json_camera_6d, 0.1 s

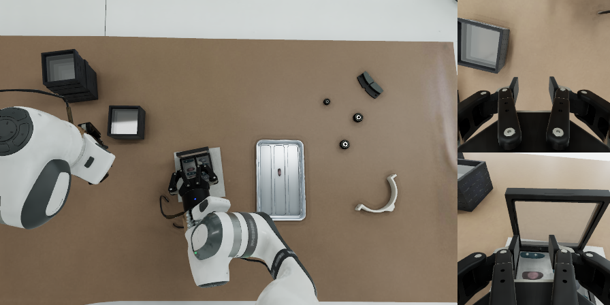R -116 26 851, -24 -77 59, 97 -25 7, 38. L -310 11 734, -3 12 99, 23 97 -11, 44. Camera 886, 3 -15 -99
{"right": {"position": [-0.116, 0.026, 0.851], "rotation": [-0.090, -0.584, -0.807, 0.966, -0.249, 0.072], "gripper": 0.038}, "left": {"position": [-0.310, 0.011, 0.734], "rotation": [0.973, -0.222, 0.060, 0.227, 0.968, -0.107], "gripper": 0.044}}

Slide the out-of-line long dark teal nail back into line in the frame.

{"right": {"position": [-0.117, 0.027, 0.850], "rotation": [-0.099, -0.584, -0.806, 0.965, -0.254, 0.066], "gripper": 0.037}, "left": {"position": [-0.310, 0.011, 0.734], "rotation": [0.973, -0.221, 0.060, 0.227, 0.968, -0.106], "gripper": 0.044}}
